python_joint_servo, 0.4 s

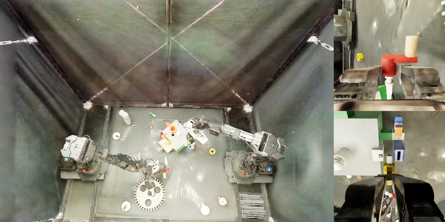R joints -29 -4 18 16 70 104, 114 -131 176, -18 20 -96, -73 -68 -1, 7. L joints -10 8 42 -41 -16 114, -27 4 85, 5 -80 -60, -18 58 -79, 21. Camera -223 0 1250, 44 0 -90, 2 -100 1
right.servo_j([-0.504, -0.070, 0.323, 0.277, 1.226, 1.812])
right.gripper.move(0.007)
left.servo_j([-0.166, 0.132, 0.733, -0.712, -0.287, 1.984])
left.gripper.move(0.021)

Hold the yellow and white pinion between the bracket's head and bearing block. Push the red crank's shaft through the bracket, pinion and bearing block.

right.servo_j([-0.510, -0.064, 0.319, 0.273, 1.225, 1.818])
right.gripper.move(0.000)
left.servo_j([-0.259, 0.532, 0.313, -0.960, -0.748, 2.201])
left.gripper.move(0.000)
